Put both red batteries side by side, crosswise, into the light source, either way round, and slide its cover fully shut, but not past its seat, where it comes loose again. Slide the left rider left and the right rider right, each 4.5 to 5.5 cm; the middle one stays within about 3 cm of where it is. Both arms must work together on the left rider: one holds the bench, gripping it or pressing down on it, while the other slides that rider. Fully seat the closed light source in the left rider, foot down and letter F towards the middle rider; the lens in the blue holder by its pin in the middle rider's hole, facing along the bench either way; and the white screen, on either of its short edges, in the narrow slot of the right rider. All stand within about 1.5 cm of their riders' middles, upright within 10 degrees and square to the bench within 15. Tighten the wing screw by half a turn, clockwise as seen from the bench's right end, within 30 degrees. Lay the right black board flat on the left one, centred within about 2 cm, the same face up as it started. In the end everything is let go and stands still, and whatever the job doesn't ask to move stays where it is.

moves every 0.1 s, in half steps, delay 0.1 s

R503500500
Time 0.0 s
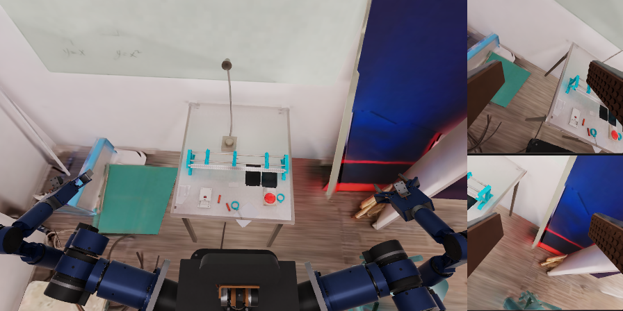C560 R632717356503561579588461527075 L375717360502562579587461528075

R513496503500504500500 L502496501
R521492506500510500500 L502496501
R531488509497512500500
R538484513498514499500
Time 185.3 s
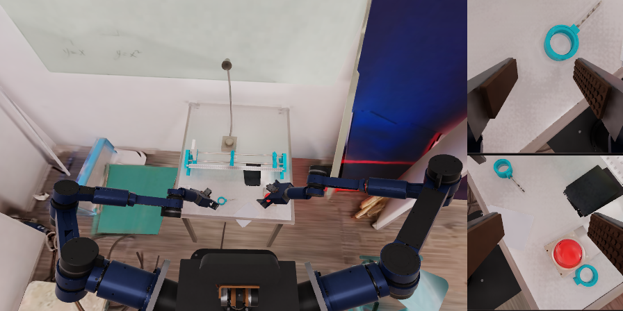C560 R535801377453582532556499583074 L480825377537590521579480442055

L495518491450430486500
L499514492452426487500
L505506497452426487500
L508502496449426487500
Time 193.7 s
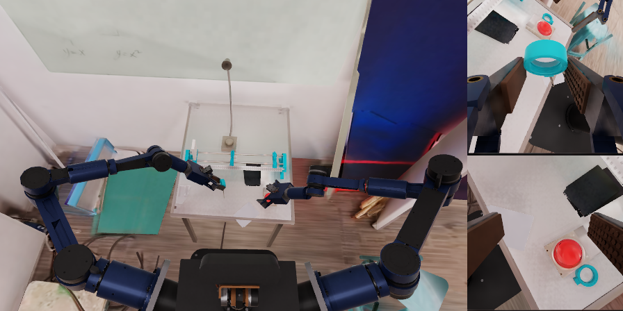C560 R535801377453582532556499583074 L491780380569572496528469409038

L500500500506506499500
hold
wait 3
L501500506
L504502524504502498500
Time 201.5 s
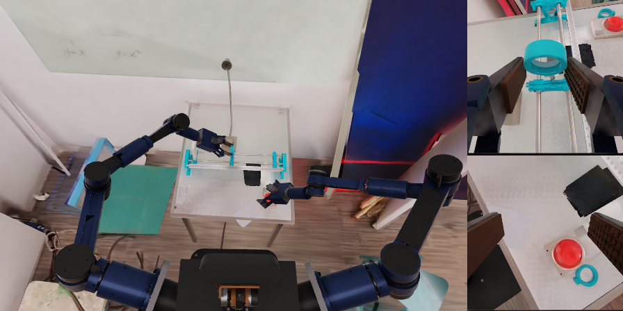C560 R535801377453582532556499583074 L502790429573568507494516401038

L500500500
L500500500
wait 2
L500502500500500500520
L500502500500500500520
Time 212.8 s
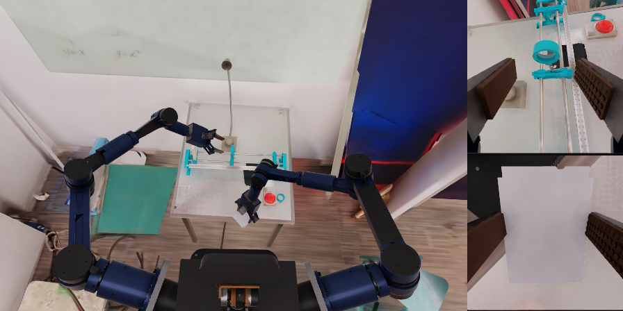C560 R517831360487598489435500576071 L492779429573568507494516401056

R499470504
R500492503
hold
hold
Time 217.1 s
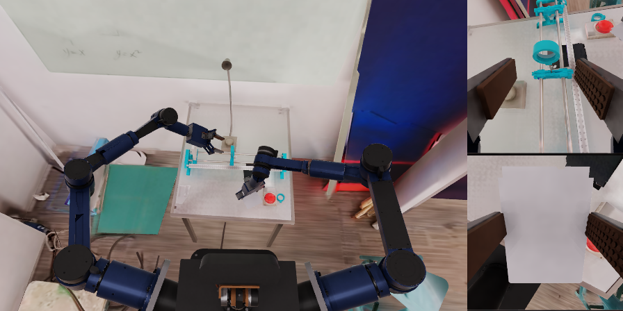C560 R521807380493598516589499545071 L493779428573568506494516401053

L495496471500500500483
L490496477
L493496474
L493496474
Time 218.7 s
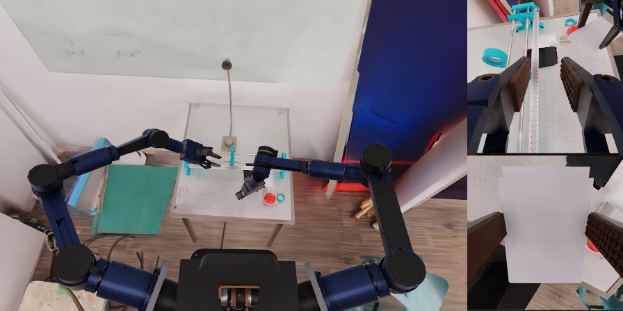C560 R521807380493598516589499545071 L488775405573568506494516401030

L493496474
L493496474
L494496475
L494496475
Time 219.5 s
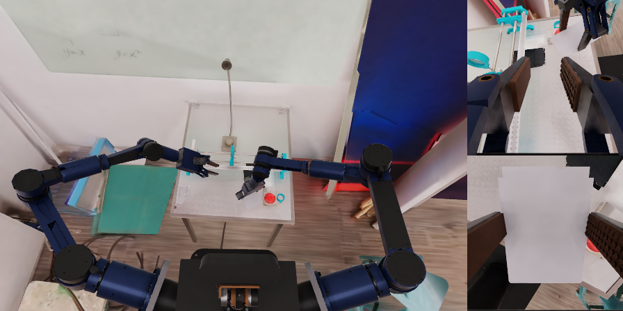C560 R521807380493598516589499545071 L486773394573568506494516402030

L493496477
L495496478
L497498485
L497498488
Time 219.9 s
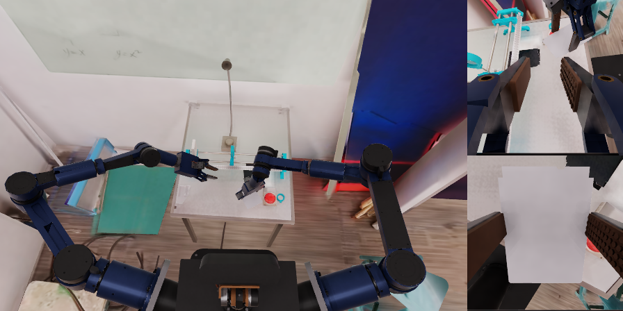C560 R521807380493598516589499545071 L485772389573568507494516402030

L495498483
L495498483
L496498486
L497498488
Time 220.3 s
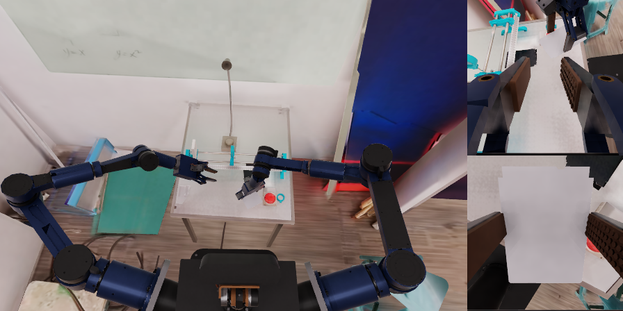C560 R521807380493598516589499545071 L484771386573568507494516402030

L497498488
L496500489
L497500490
L499498492
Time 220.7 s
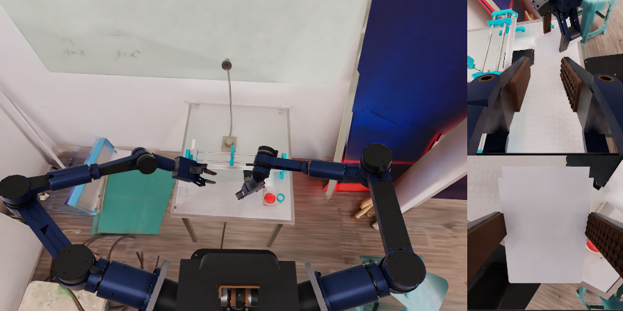C560 R521807380493598516589499545071 L484771383573568507494516402030

L498498493
L498500493
L498500493
L499498494
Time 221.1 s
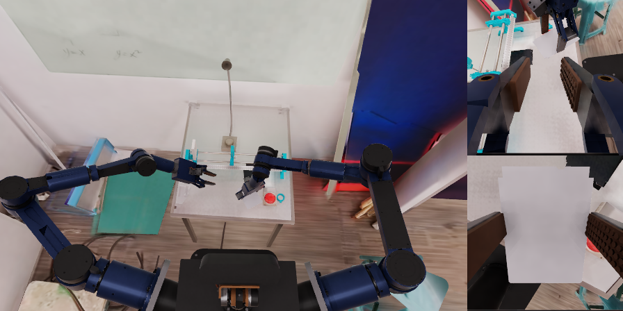C560 R521807380493598516589499545071 L483771381573568507494516402030

L498498496
L498500496
L498500496
L499500494
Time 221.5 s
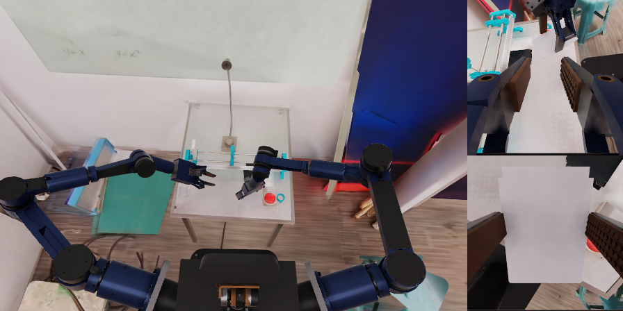C560 R521807380493598516589499545071 L483771380573568507494516402030

L499500494
L499500494
L500498497
L500498497
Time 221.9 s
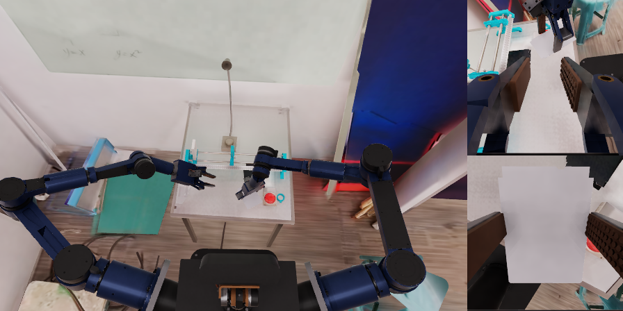C560 R521807380493598516589499545071 L483771379573568507494516402030

L498500496
L499500494
L498500496
L498500499466470498500
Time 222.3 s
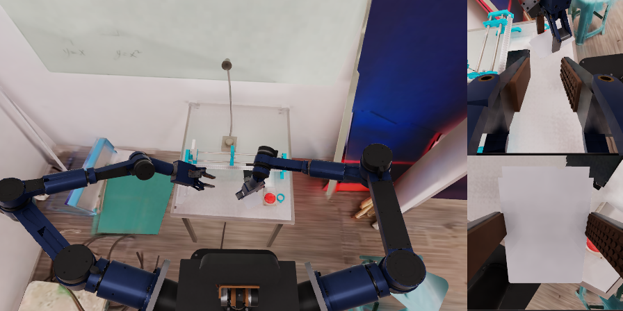C560 R521807380493598516589499545071 L483771379573568507494516402030

L500500500433440495500
L502500501430434495500
L500500500430432495500
L500500500463464496500
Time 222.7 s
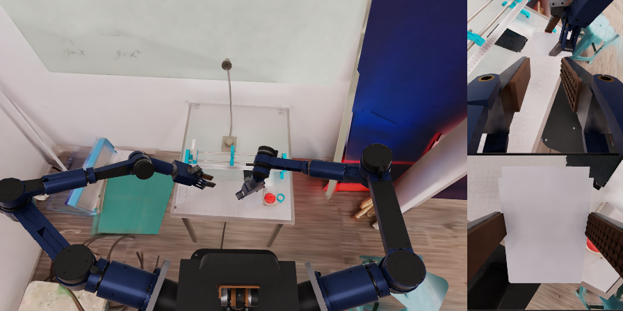C560 R521807380493598516589499545071 L482771379573568507537469412030

L500500500493496499500
hold
hold
hold
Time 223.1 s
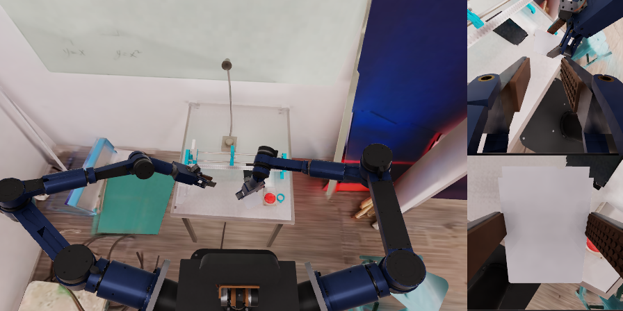C560 R521807380493598516589499545071 L482771379573568506544460420030

hold
L502504504500498500500
L505512517500492497500
L508524532497484495500
L513538544492476491500
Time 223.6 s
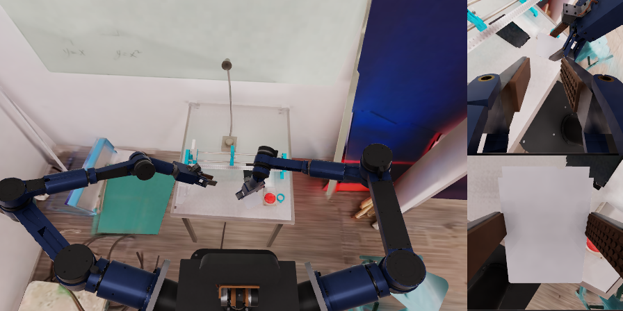C560 R521807380493598516589499545071 L483772382574567509547459421030

L517548552490472487500
L519556553488470486500
L522562553487468482500
L523564542485468478500
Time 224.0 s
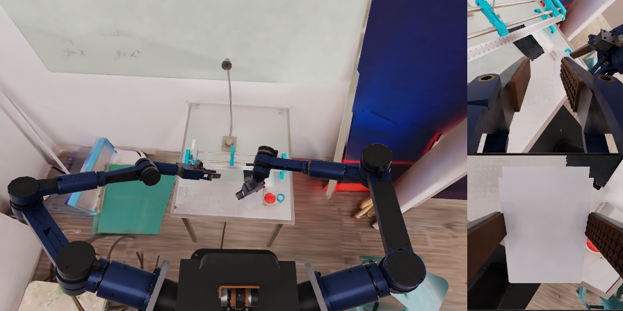C560 R521807380493598516589499545071 L486782394577560522558448437030

L528566532483466473500
L527568521481468469500
L529560505480472464500
L526552487480476461500
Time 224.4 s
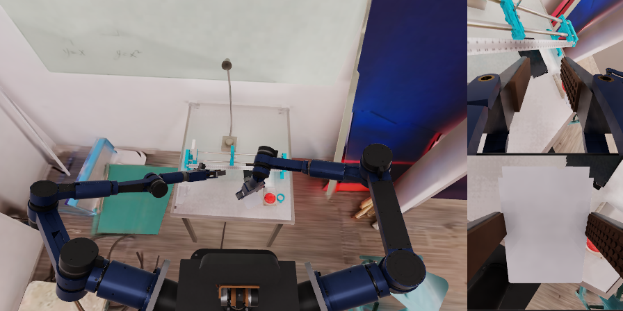C560 R521807380493598516589499545071 L492795402582545536557428460030

L522552469477480461500
L524540458476484460500
L522532446476486460500
L519524441477490461500
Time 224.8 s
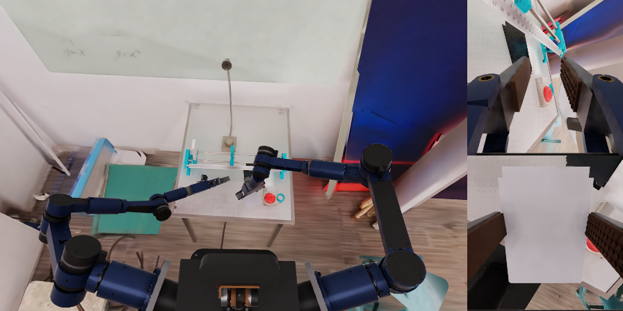C560 R521807380493598516589499545071 L497803396587524542535408480030

L513514442480492464500
L511506442482494468500
L507506449484498475500
L504502463489498481500
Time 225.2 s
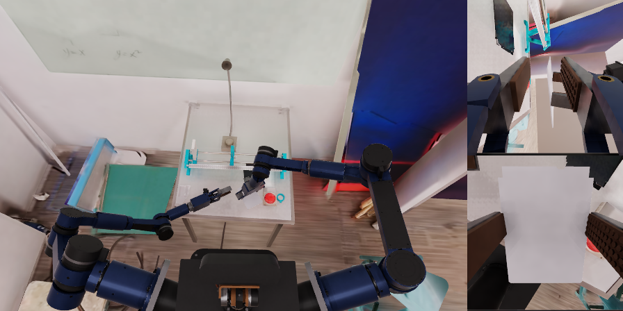C560 R521807380493598516589499545071 L500805384589507545510401496030

L503502477493498489500
L502502491
hold
hold
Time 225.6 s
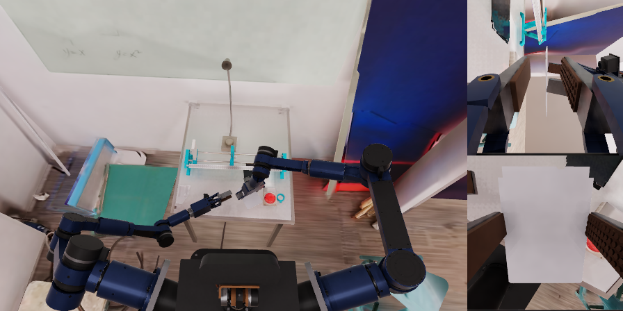C560 R521807380493598516589499545071 L501805379589503545503400500030

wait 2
L524502514
L572500537
L581496539
L546492516
L510496503
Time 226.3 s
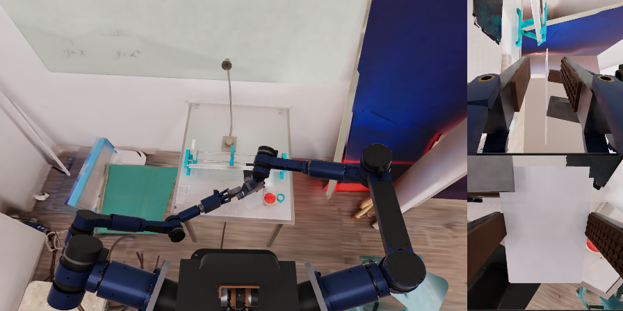C560 R521807380493598516589499545071 L513805385589502545502400500030

hold
hold
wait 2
L500502500500500500495
L500504500500500500495
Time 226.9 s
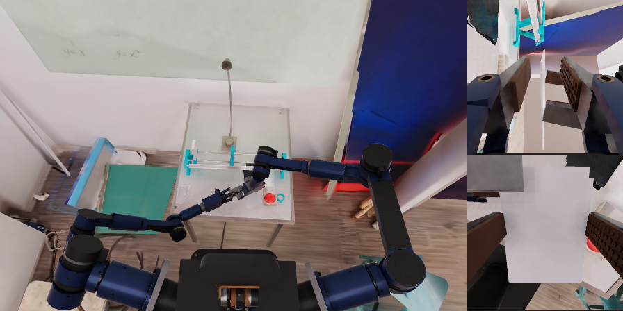C560 R521807380493598516589499545071 L513805385589502545502400500030

L502502501500500500489
L500500500500500500489
L500500500500500500489
L500500500500500500491
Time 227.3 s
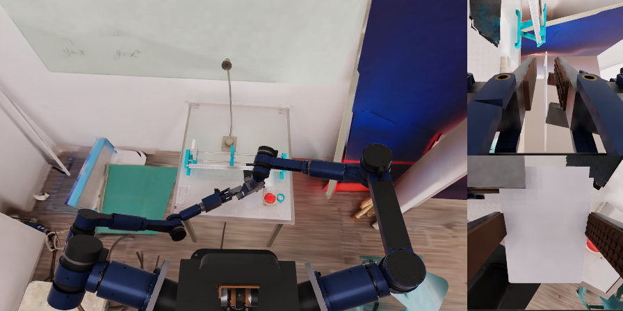C560 R521807380493598516589499545071 L513805386589502545503400500016

L500500500500500500493
L500500500500500500495
L500500500500500500495
hold
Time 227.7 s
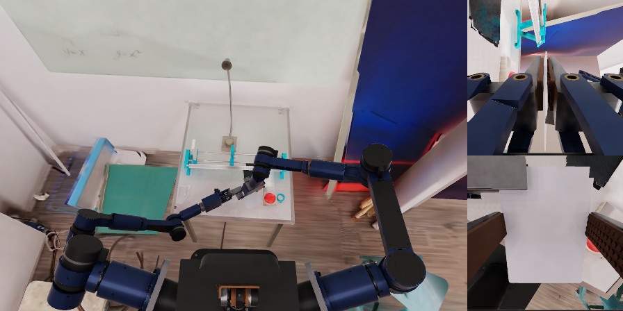C560 R521807380493598516589499545071 L513805386589502546503400500003

hold
hold
R500500500500500500514
R500500500500500500505 L500500500500500500505
hold
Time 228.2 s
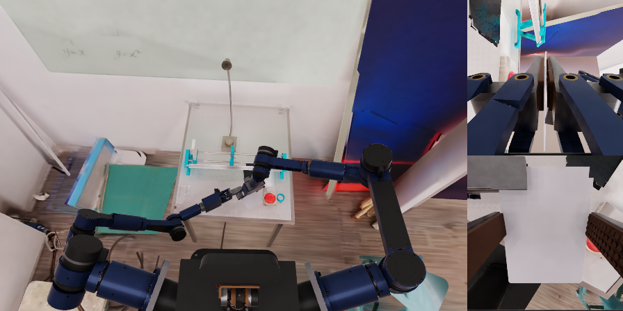C560 R521807380493598516589499545073 L513805386589502546502400500002

hold
hold
hold
R500470500
R498440499
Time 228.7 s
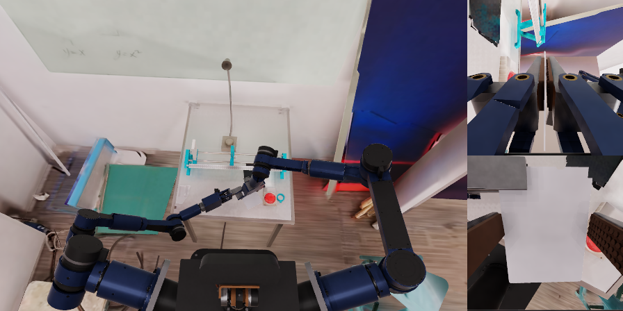C560 R521806379493598516589500545074 L513805386589502546502400500002

R499428502
R500428503
R499460504
R500488503
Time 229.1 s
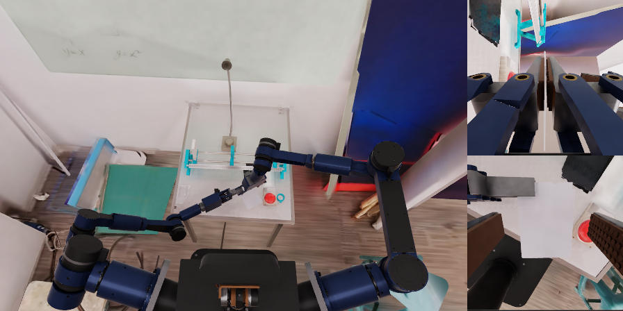C560 R521793380492598516589500545074 L513805386589502546502400500002

hold
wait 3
R500500500498504499500
R502498504497514500500
R502494507496524502500
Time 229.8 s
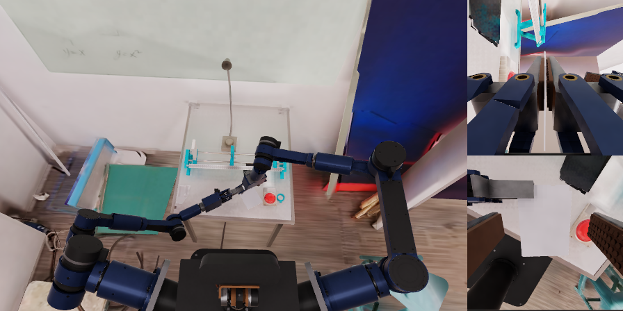C560 R521791380493598516590500543074 L513805386589502546502400500002

R507492511493536502500
R507490513492544504500
R508486516491552505500
R508482516488560506500
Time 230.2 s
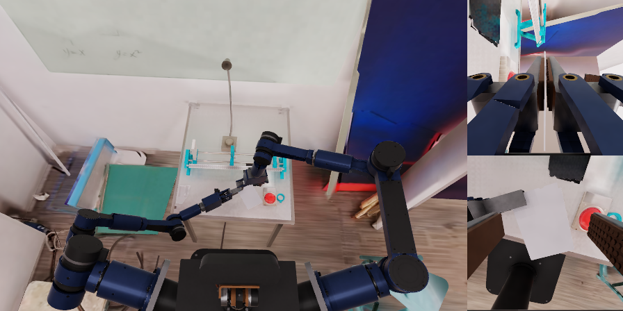C560 R523790382494599512599504514074 L513805386589502546502400500002

R508482516489562504500
R508480516489564504500
R506478515488564506500
R503478515486566504500
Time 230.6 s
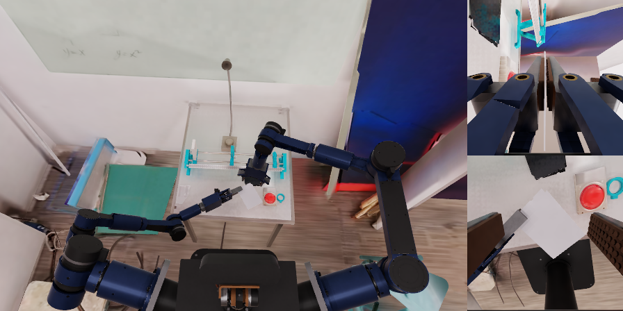C560 R524786385495600506594507465074 L513805386589502546502400500002

R503476515488564503500
R501478511489558504500
R500478510489552504500
R503480510489544501500
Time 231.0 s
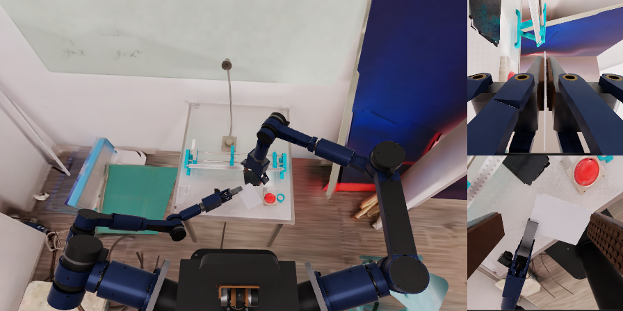C560 R525781388493600499567504426074 L513805386589502546502400500002

R501484508492536501500
R499488504494528501500
R499494502497516500500
hold
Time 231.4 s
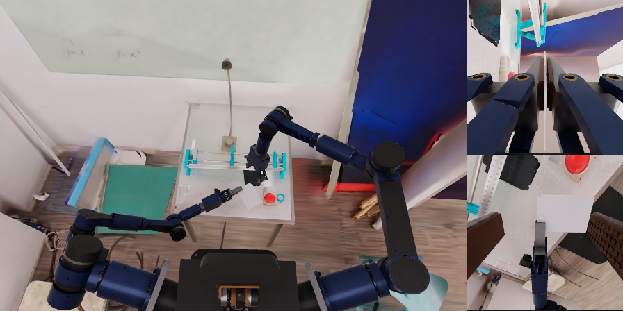C560 R525778389491600496547500412074 L513805386589502546502400500002

hold
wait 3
L500500503496500499500
L497502513484496498500
L494502523468492492500
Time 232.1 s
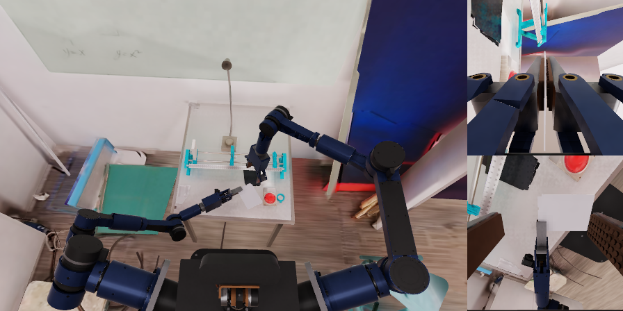C560 R525778389491600496546500411074 L513806386589504546502400503002

L492502529454490487500
L492502532444488483500
L493502528434486480500
L495500519429484477500
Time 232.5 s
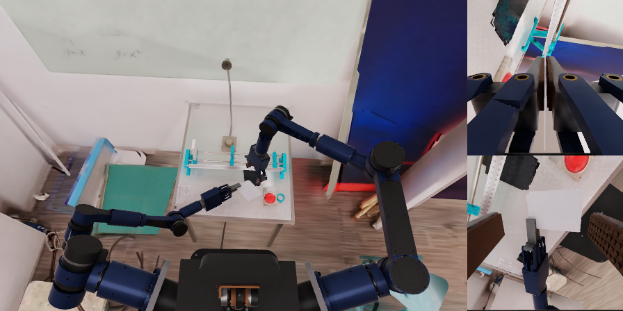C560 R525778389491600496545500411074 L511808391585513550490409541002

L497500507425484476500
L501500496423484474500
L504494485428484475500
L506494477431486478500
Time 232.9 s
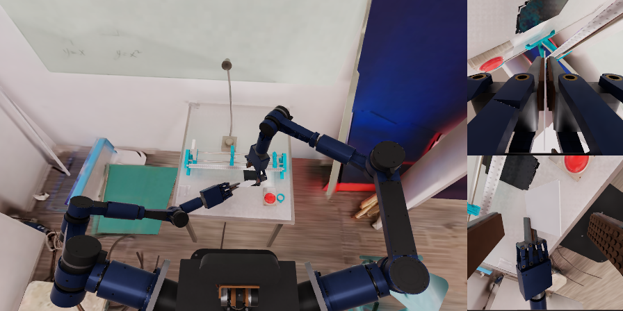C560 R525778389491600496545500411074 L511808392583526550467450580002

L508490471437488480500
L508488471448490484500
L507490478463492488500
L504494488478496493500
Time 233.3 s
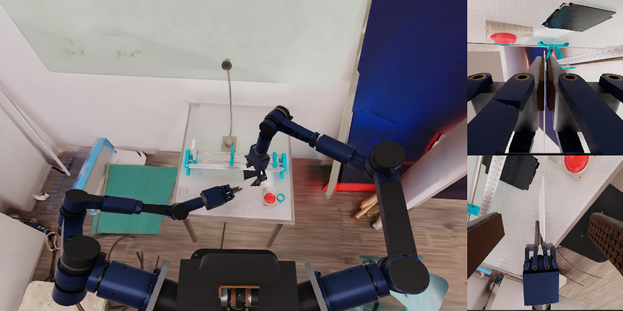C560 R525778389491600496545500411074 L512807386583535544456493589002

L502496494493500497500
hold
hold
hold
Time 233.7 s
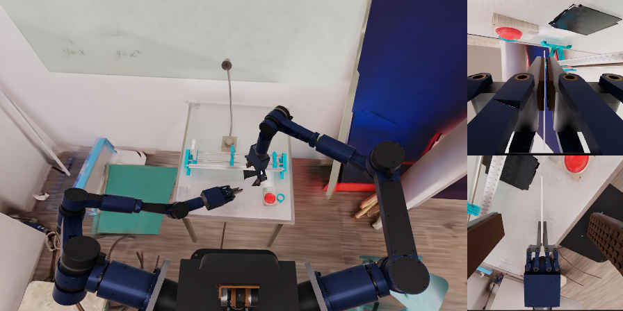C560 R525778389491600496545500411074 L513806385583536542455499589002

hold
R498520503
R491562505
R489570501
R495534496
R501508498
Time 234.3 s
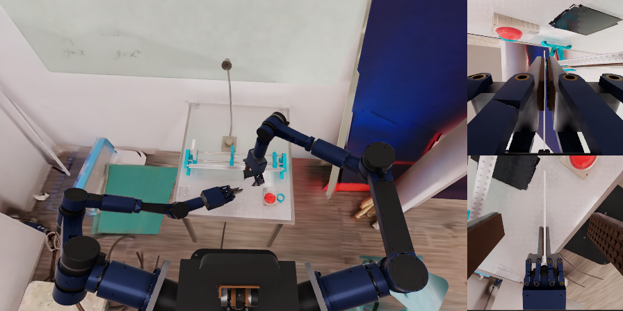C560 R523788390491599495545500411074 L513806385583536542455500589002

hold
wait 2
R499500502500500500493
R498500503500500500493
R499500502500500500487
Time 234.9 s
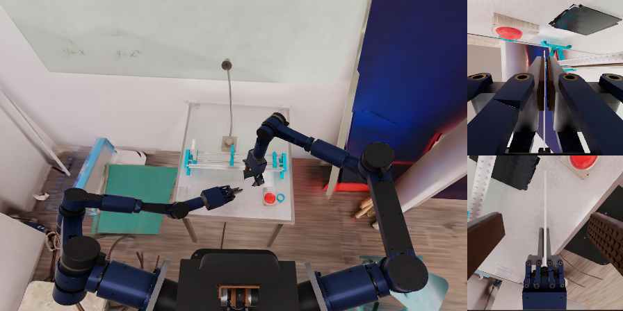C560 R523788390491599495545500411071 L513806385583536542455500589002

R499500502500500500487
R500500500500500500487
R500500500500500500487
R500500500500500500487
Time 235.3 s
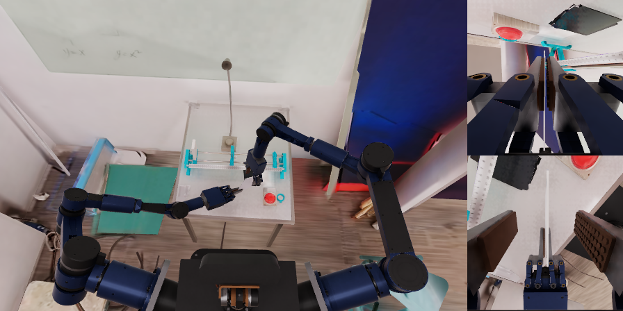C560 R523788390491600495545500411052 L513806385583536542455500589002

R500500500500500500487
R500500500500500500487
R500500500500500500487
R500500500500500500487
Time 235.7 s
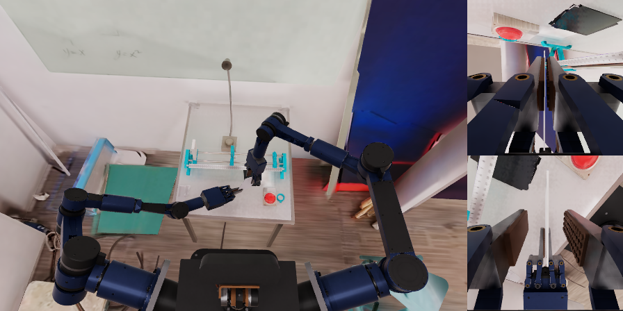C560 R523788390491600495545500411032 L513806385583536542455500589002

R500500500500500500487
R500500500500500500487
R500500500500500500489
R500500500500500500492
